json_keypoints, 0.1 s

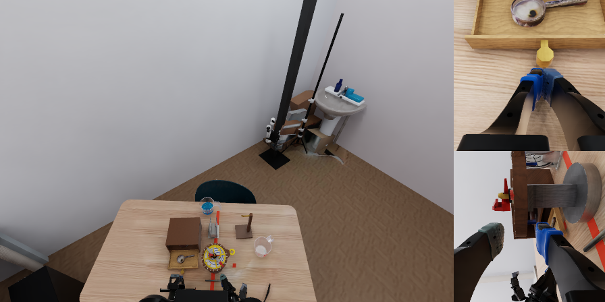R 181 -53 112, 89 44 -11, -9 -7 -99, 33. L 197 164 23, 82 4 -58, 4 -100 -2, 1. Camera -54 -70 1204, 71 1 -71, 2 -100 1
{"right": {"points": [73.9, -105.6, 125.2, 183.4, -51.3, 138.6, 178.7, -54.9, 85.8]}, "left": {"points": [99.4, 158.8, 92.2, 197.8, 153.0, 22.9, 196.9, 174.2, 23.2]}}

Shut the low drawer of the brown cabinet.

{"right": {"points": [73.8, -105.8, 125.2, 183.3, -51.4, 139.0, 178.6, -55.0, 85.3]}, "left": {"points": [125.2, 159.5, 87.0, 223.5, 153.2, 17.6, 222.6, 174.6, 17.7]}}
